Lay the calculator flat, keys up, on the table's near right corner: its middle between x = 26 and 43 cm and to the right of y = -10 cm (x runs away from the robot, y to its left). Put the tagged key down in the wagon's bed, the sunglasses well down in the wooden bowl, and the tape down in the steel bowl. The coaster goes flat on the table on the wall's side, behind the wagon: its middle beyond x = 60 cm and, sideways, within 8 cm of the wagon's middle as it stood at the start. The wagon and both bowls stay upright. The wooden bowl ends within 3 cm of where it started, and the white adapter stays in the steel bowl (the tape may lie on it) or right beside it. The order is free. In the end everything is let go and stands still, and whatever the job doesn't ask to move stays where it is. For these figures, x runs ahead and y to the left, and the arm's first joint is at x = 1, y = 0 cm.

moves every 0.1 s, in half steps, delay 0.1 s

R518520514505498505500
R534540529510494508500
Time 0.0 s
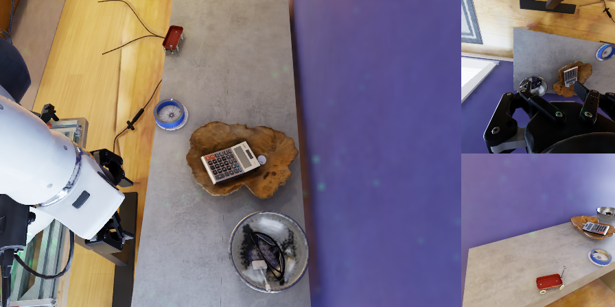C563 R457650298519598507489495599087e329569321

R551558541515492513500
R562568544518490514493
R570572543518490516493
R573568538516488517500
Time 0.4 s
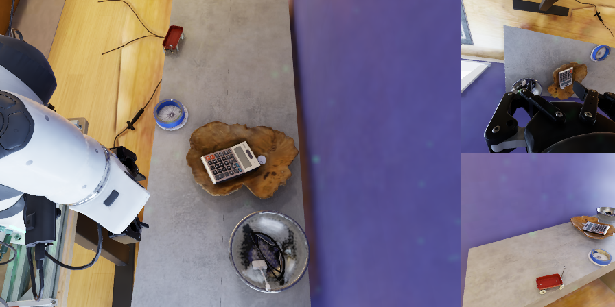C563 R461658304514598514487488598083e337565318

R576566535516488517500
R578564534516488517500
R578564534516488517500
R580566534516488517494
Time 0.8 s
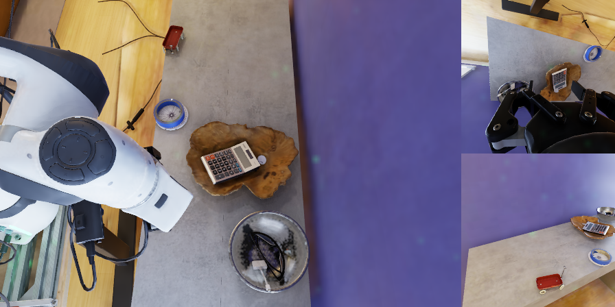C563 R469668312506597523483478596080e355560314

R580568534516488515494
R580568534514488515500
R580570534514488515500
R580570534514488515500
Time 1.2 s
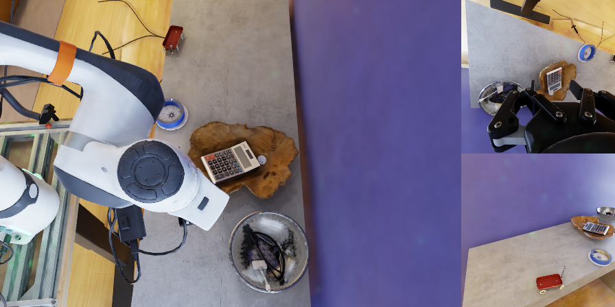C563 R478677318498595532481469593074e375558316

R578568534516488517500
R576568535516488517493
R577568537516486517493
R577568539516486517495
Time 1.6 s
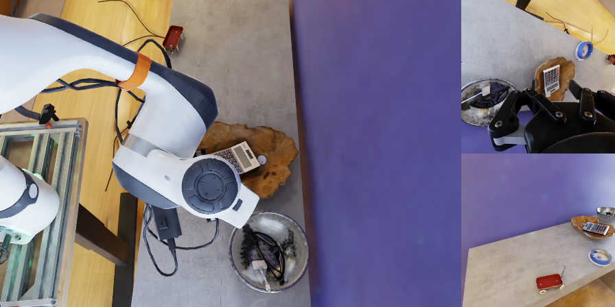C563 R487687325490592538479460589070e395561321

R578568541516486517500
R579570544518486516500
R577570545518488516500
R573574544520488516493
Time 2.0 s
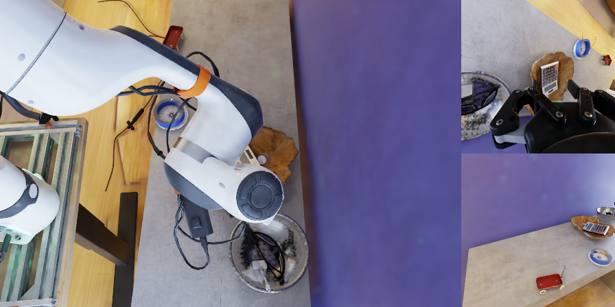C563 R495697331481588544478452585067e413568327

R568574543521488518493
R563570540520488516500
R552552528517490512500
R537546526514492507500
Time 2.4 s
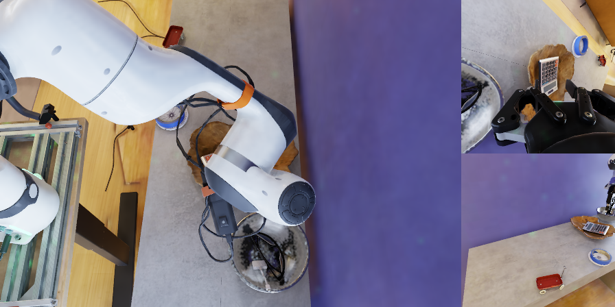C563 R502707338471582549478444580060e428579330

R525536525511496503500
R516528525509498502500
R512522524509498502500
R512518522508498500500
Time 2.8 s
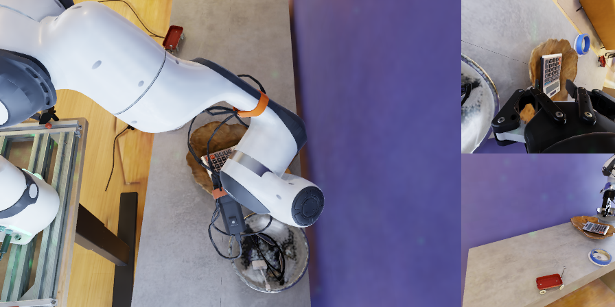C563 R503714342467580551478441578060e434586331

R513516518508500498500
R514514513506500499500
R513516511
R515516511
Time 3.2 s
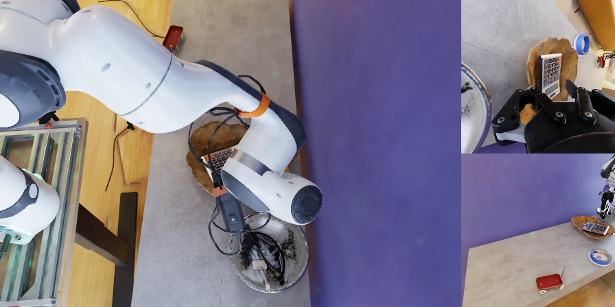C563 R503717344466579552478440577060e435587331

R515516513
R517512510
R518508506
R517504504
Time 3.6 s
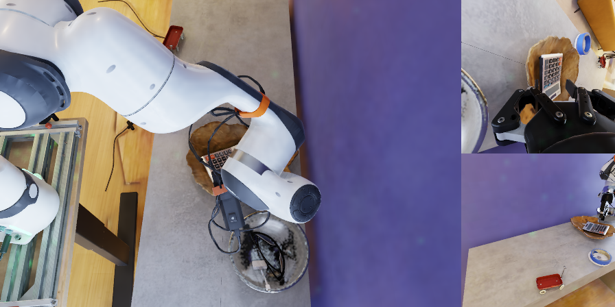C563 R503718345466579552478440577060e436588332

R517502502
R517502502
R517502502
R517502502
R515502501
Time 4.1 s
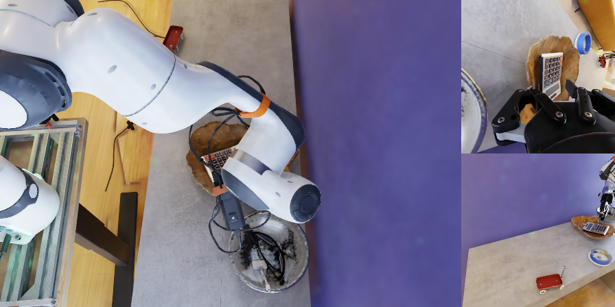C563 R503719346467579552478440577060e436588332

R510502500
R506500499
hold
hold
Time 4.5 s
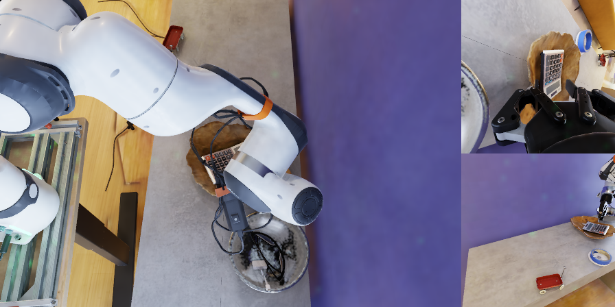C563 R505719345468578553477439576060e437589331

hold
R497498503
R497498503
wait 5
R494510508
R489520515
R487530522502500501500
R483538525
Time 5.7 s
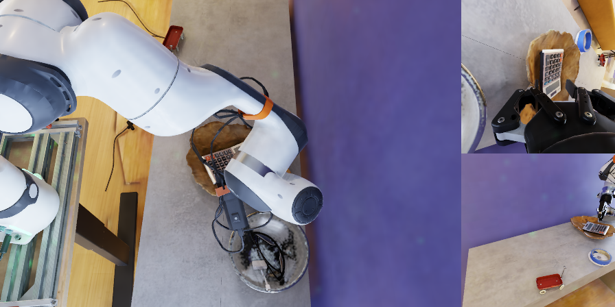C563 R505720347467578553477439576060e437589331

R486534518
R488528511
R492520508
R492522508
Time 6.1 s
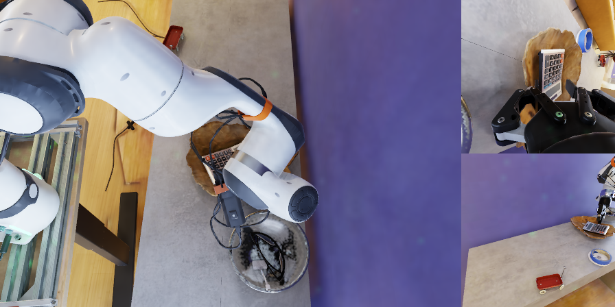C563 R503723350466577554478437575060e438591332

R490526511
R488530511
R490530509
R489528507
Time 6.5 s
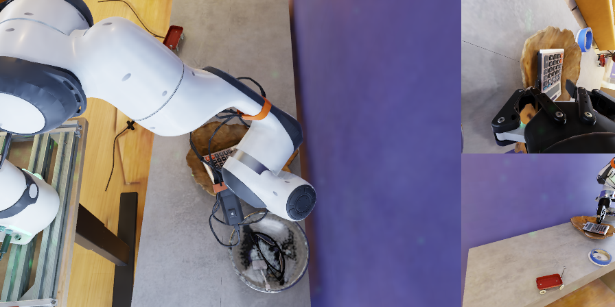C563 R503724352466576555478437574060e439591332

R491522506
R491518506
R491516506
R491514504
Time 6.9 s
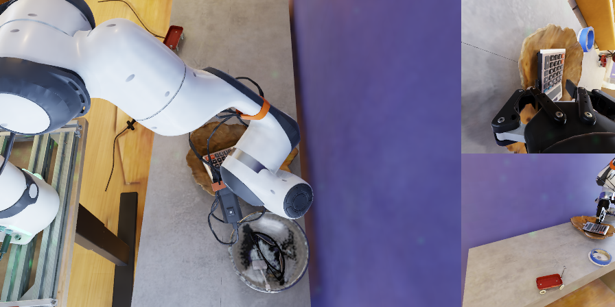C563 R502726353467577555478437574060e439592333

R490512502
R492510502
R492510500
R492510500
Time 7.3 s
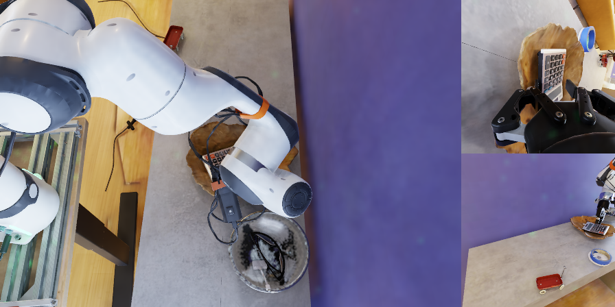C563 R502727354467577555478437575060e439592333

R492510500
R492510500
R492510500
R492508500
R493506498
R495504495
R496504493
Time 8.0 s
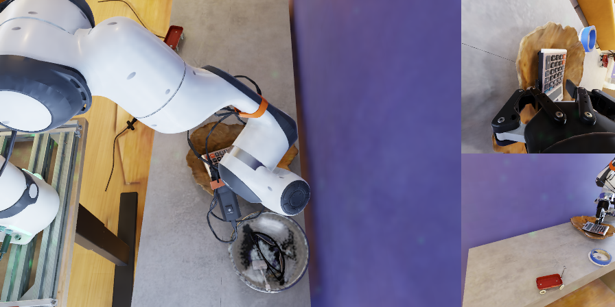C563 R501728354467577555478437575060e439592333

R496504493
R496504493
R496504493
R496504493
R496504493
R496504493
R496504493
R497498495502502500500
R495494497508504500500
R497490497515506502500
R497484495519506503500
R498478492525506508494
R500474492527504510494
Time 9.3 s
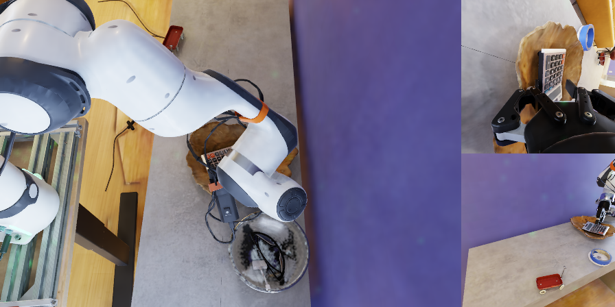C563 R501727354469574560480433572058e439592331

R503470497530502513492
R510464506532502513500
R513456518530502511489
R514452525527500510492
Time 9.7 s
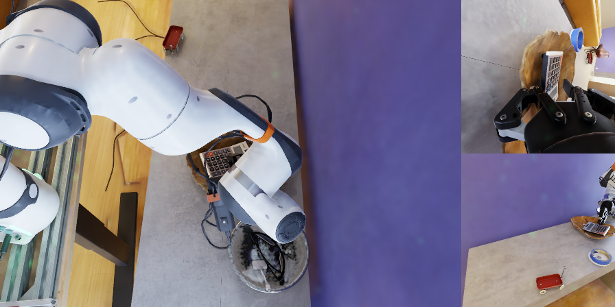C563 R499725352467566567484426565049e441594328

R510448533520500507487
R506448540516498506493
R503460538512498505492
R502468533509498504500
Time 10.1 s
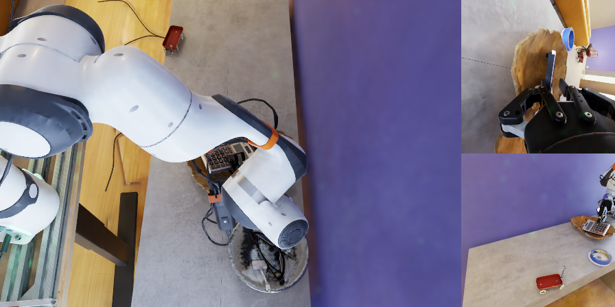C563 R500722356466561572486421560034e441595326

R504470524507500504500
R504472516507500504500
R505472511505500505500
R504472509505500505500
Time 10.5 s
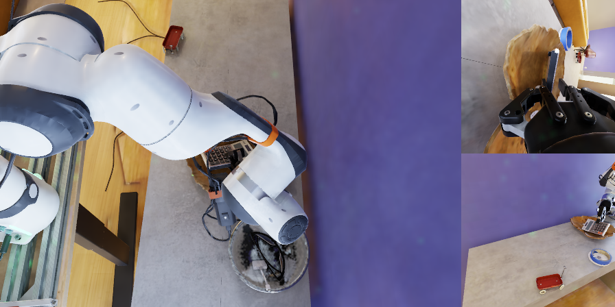C563 R499722357466560572486421559032e441595326

R504472509505500505500
R504472509505500505500
R504472509505500505500
R504474509505500503500
R505478505
R505486503
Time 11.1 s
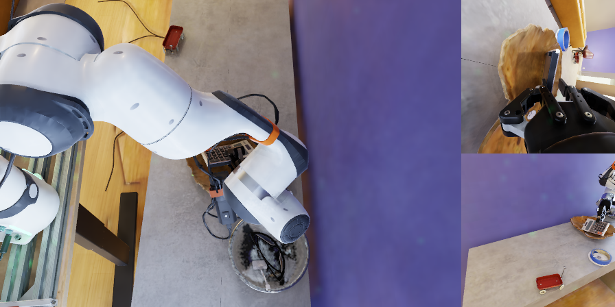C563 R499720359465558573486419557032e441595326

R504490499
R502492500
R502492500
R502492500
R502492500
R502492500
R501492498
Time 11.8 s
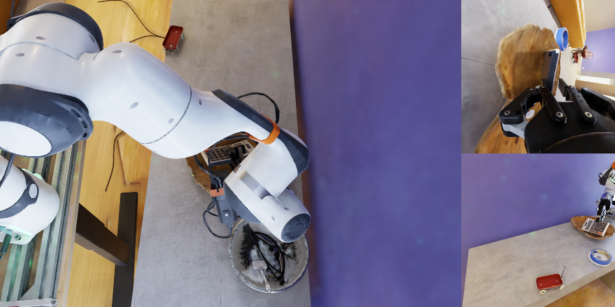C563 R500719359465558573486419557032e441594326

R501494498
R501496498
hold
hold
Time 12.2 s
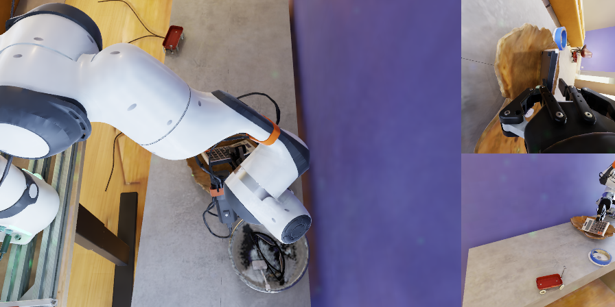C563 R500718359465557574487419557032e441594325

hold
R498502500500500500468
R498502500500500500468
R498502500500500500471
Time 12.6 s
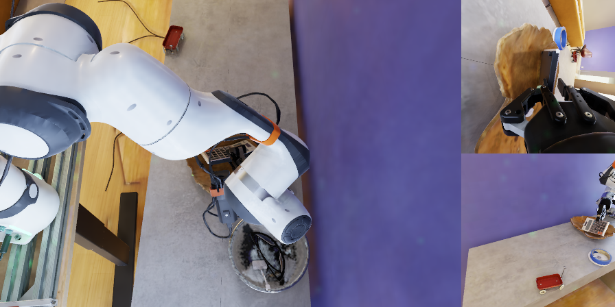C563 R500718359465557574487419557024e441594325

R498502500500500500481
R498502500500500500482
R498502500500500500482
R498502500500500500482
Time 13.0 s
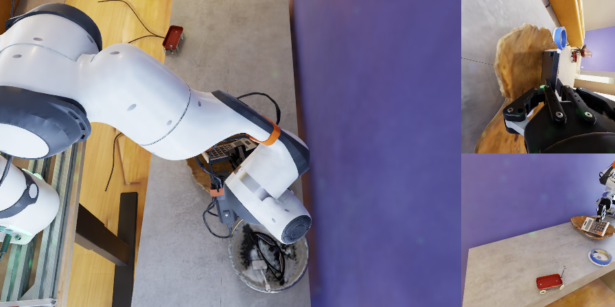C563 R500718359465557574487419557018e440593325

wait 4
R494480499
R487458499
R481436498
R475418498
R478432495
R480454493
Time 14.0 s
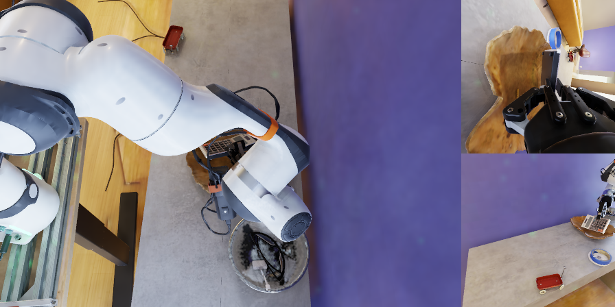C563 R499710360466556575487418556018e438590325

R481478490
R481492490
R485500489
R489498490
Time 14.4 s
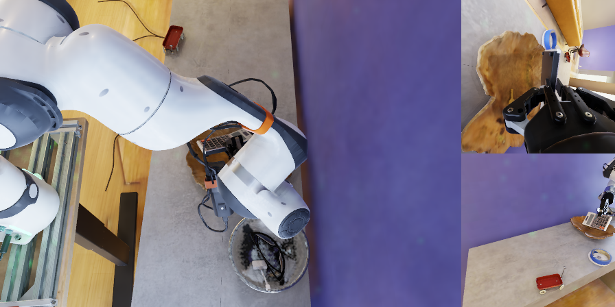C563 R498708360466556575487418556018e435587325

R494496491
R496496491
R498496490
R498494490
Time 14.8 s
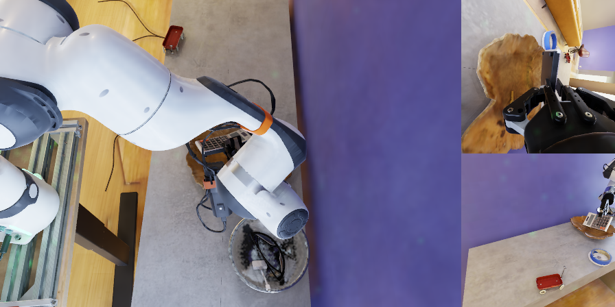C563 R497708360465556575488418556018e435587325

R498494492
R499496494
R499496496
R497496497
R497496497
R497496497
R499496496
R499496496
R499498496
R499498496
R499498496
R499498496
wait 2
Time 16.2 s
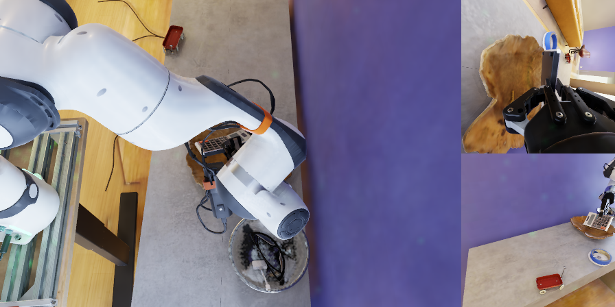C563 R497707359465557574487418556018e435586325

hold
hold
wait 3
R488502474500502500490
R475502447500504498490
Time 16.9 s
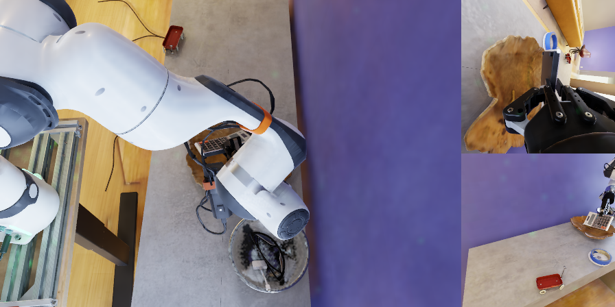C563 R497707358465557574487419557018e435586325

R464500422501506496490
R472496437503504495490
R469494433504504493490
R467494432506504492490
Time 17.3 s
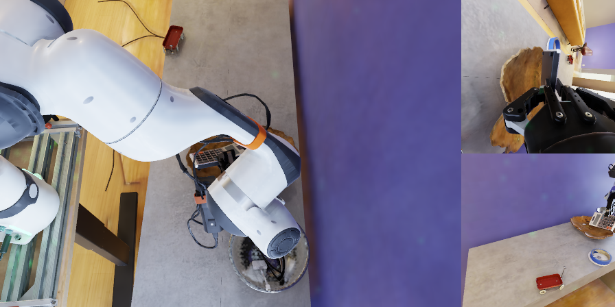C563 R493708348468558575489419558018e433584322

R463496423506504492490
R471496441506504492490
R470496435506504492490
R469496431506504490490
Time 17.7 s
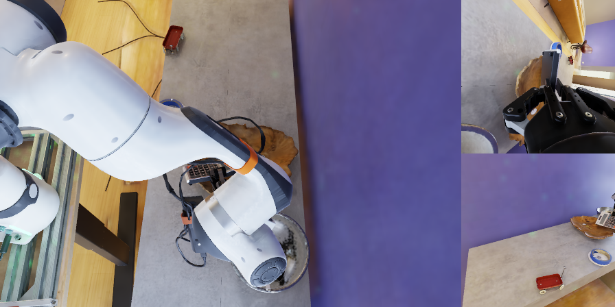C563 R488708338471558576490419558018e431582318

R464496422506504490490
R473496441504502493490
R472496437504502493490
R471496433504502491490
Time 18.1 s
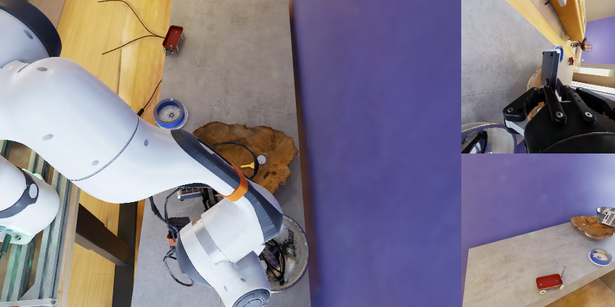C563 R483708328473558577490419557018e429581315

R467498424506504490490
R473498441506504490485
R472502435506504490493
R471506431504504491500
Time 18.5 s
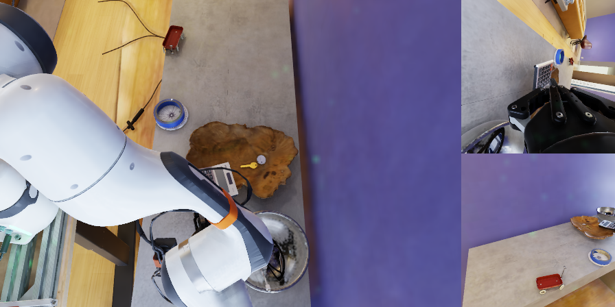C563 R479707318477557579490418557000e428580311

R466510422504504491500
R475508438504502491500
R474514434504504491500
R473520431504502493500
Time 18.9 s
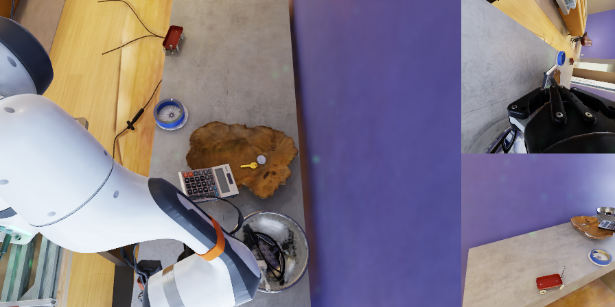C563 R474707308481557580490418556000e426580307

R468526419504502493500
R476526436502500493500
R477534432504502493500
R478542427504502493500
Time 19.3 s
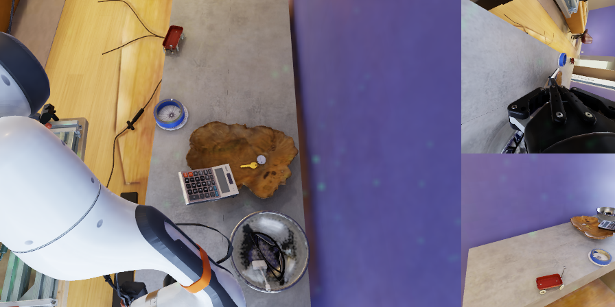C563 R469708298485557581491418556000e425581302

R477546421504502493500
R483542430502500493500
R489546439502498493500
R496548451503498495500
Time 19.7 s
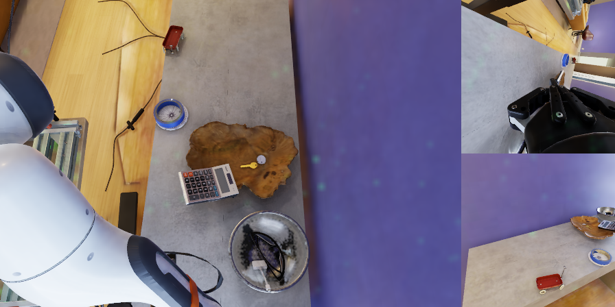C563 R464712289488556582491417556000e426583298

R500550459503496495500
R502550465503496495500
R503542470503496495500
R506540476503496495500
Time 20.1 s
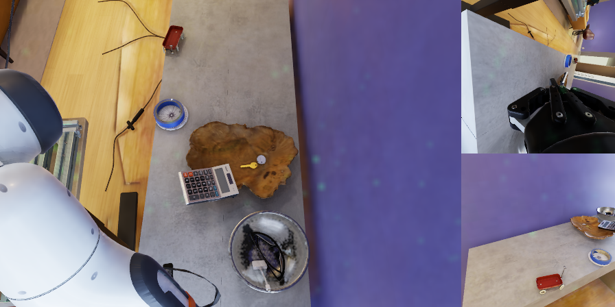C563 R463716286489556582491417556000e427586295

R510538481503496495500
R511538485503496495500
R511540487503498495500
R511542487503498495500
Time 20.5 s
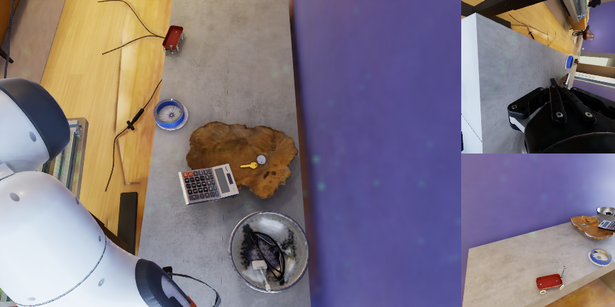C563 R462718285488556582491417556000e429588294

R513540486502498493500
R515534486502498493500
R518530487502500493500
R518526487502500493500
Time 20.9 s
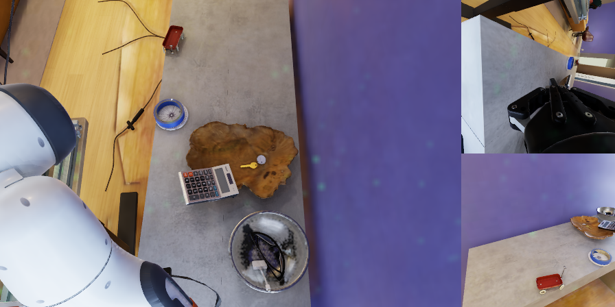C563 R461720285487556582491417555000e430590294

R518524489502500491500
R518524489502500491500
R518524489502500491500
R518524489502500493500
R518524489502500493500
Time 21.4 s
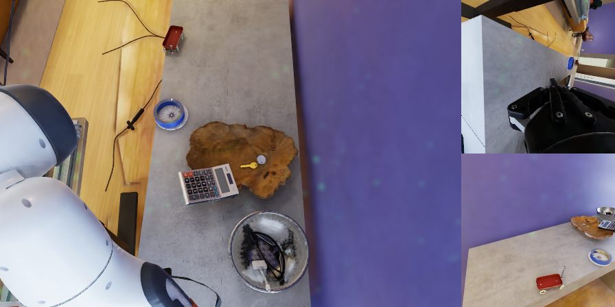C563 R461721285487556582490417555000e430590294

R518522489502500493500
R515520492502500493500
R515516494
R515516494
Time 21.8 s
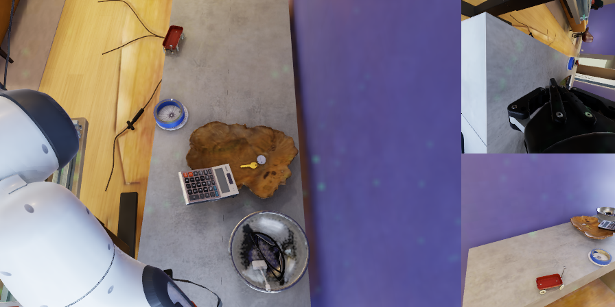C563 R462722284487556582490417555000e430591293

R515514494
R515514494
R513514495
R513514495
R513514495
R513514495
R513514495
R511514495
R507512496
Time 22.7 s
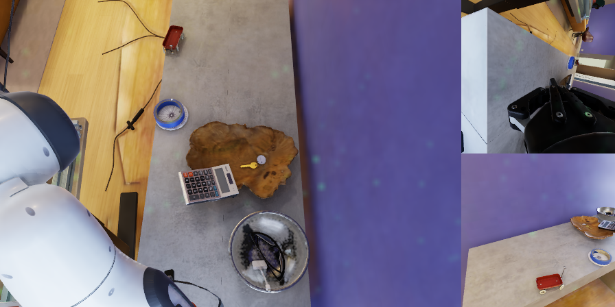C563 R463722284488556582488417554000e431592292

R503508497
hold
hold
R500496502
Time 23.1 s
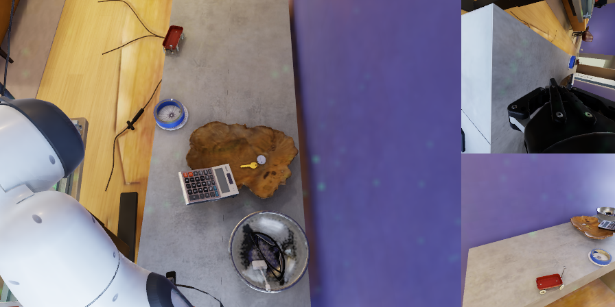C563 R463724283489555583488417554000e431593291

R500496502
R500496502
R499496502
R499496502
R499496502
R499496502
R499496502
R513488528499502506515
R527480553500504510515
R539474575499506515512
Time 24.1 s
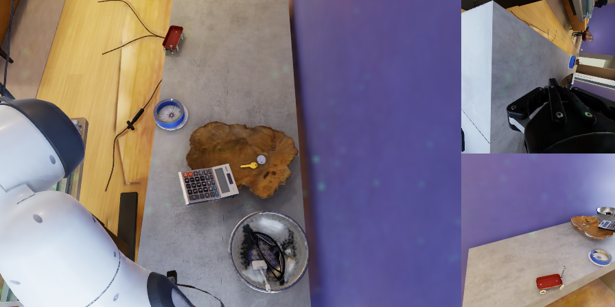C563 R465724284489555583488416554007e432593292

R533474566499506515500
R532468572498506515516
R531466575498508517516
R533462583498510519515
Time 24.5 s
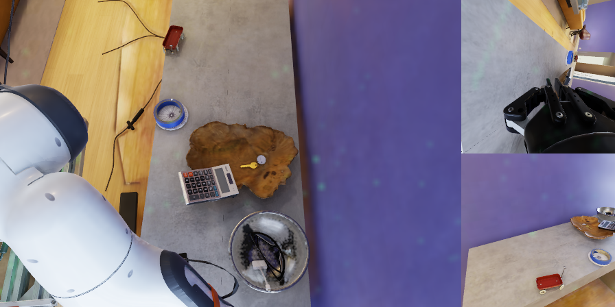C563 R471722293487553584493415553019e433592295

R521468567498508515507
R522470571496508516515
R524472574496508516515
R529472577496510517512
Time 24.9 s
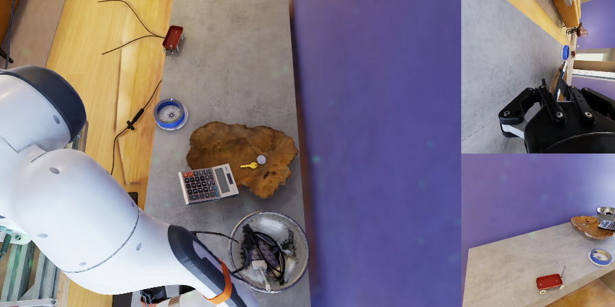C563 R477718305485551585501415552043e433590300

R522478565496508516500
R517488560495506512506
R512494551494506510506
R509500545494506508506
